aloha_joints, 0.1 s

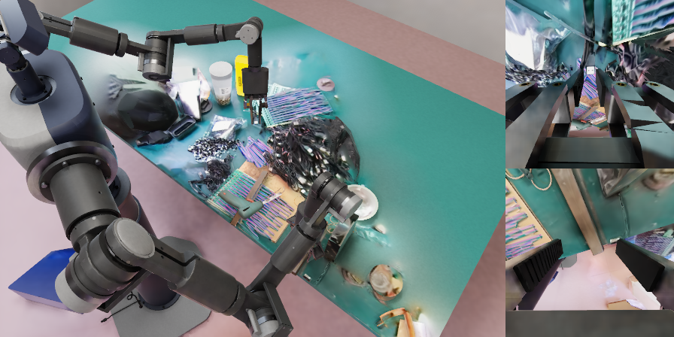R joints -58 63 88 -103 34 135 10, 444 -420 78, -6 0 -100, 1 -100 0, 75. L joints -148 -104 129 -48 -44 97 -104, 585 78 90, -15 -27 -95, 88 -47 0, 19. Camera 98 -744 1125, 29 50 -82, 86 -51 -1
[-2.576, -1.823, 2.251, -0.833, -0.767, 1.701, -1.816, 0.25, -1.017, 1.099, 1.531, -1.798, 0.587, 2.361, 0.180, 1.00]

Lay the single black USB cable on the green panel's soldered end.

[-2.591, -1.827, 2.257, -0.821, -0.779, 1.704, -1.812, 0.19, -1.017, 1.099, 1.531, -1.798, 0.587, 2.361, 0.180, 1.00]
